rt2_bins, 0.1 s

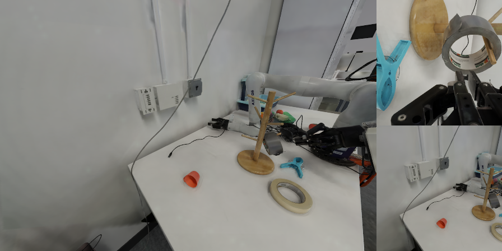R 558 -207 135, 85 25 -46, 45 13 89, 13. Camera 519 411 454, 71 -54 -45, -63 -77 -6

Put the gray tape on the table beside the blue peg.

0 134 133 121 128 125 134 142
